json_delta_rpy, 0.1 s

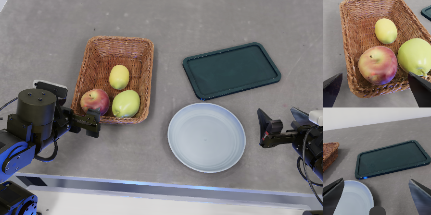R 245 -231 147, 88 37 -30, 30 -92 -27, 85. L 250 217 109, 79 -20 -58, -22 -97 3, 85. Camera -120 2 712, 54 3 -84, 8 -100 1

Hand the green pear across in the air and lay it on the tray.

{"right": {"position": {"x": 3.4, "y": 6.7, "z": 6.5}, "rotation": {"roll": -2.0, "pitch": -1.4, "yaw": 3.1}}, "left": {"position": {"x": 3.0, "y": -7.3, "z": 0.2}, "rotation": {"roll": 2.2, "pitch": 2.8, "yaw": -0.8}}}
